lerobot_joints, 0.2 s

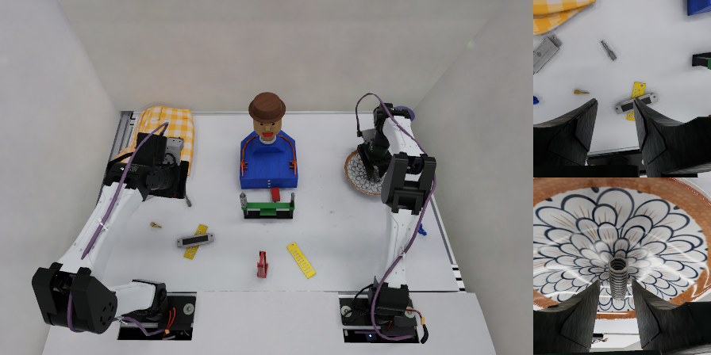R joints -6 140 125 -74 0 -20, 441 -366 25, -1 0 -100, 25 -97 0, 39. L joints -9 73 66 -51 -1 0, 290 262 176, 53 -6 -85, -14 -99 -1, 47. Camera -139 -17 935, 53 2 -85, 1 -100 -2
{"right_j1.pos": -6.2, "right_j2.pos": 140.5, "right_j3.pos": 125.4, "right_j4.pos": -74.2, "right_j5.pos": 0.3, "right_j6.pos": -20.4, "right_grip.pos": 41, "left_j1.pos": -8.7, "left_j2.pos": 72.7, "left_j3.pos": 66.1, "left_j4.pos": -51.0, "left_j5.pos": -0.6, "left_j6.pos": -0.5, "left_grip.pos": 49}

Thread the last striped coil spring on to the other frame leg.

{"right_j1.pos": -6.1, "right_j2.pos": 140.3, "right_j3.pos": 124.9, "right_j4.pos": -73.8, "right_j5.pos": 0.7, "right_j6.pos": -20.2, "right_grip.pos": 0, "left_j1.pos": -8.7, "left_j2.pos": 72.7, "left_j3.pos": 66.1, "left_j4.pos": -51.0, "left_j5.pos": -0.6, "left_j6.pos": -0.5, "left_grip.pos": 50}
